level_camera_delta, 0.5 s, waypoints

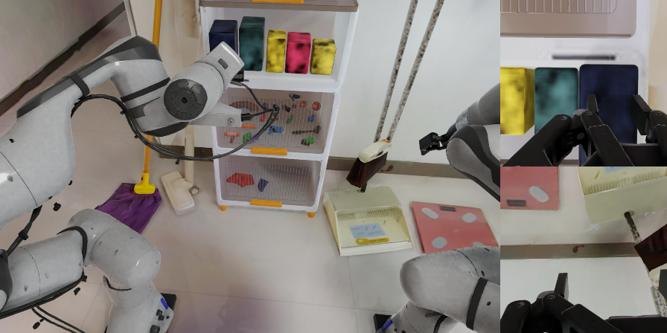R 533 594 728, 4 87 50, -100 0 8, 88. L -73 389 814, 10 29 95, -99 0 10, 40. Camera 1002, 0 66 75, 100 -1 0

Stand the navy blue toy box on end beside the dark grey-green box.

R500500499501501500501 L501506495497499499491
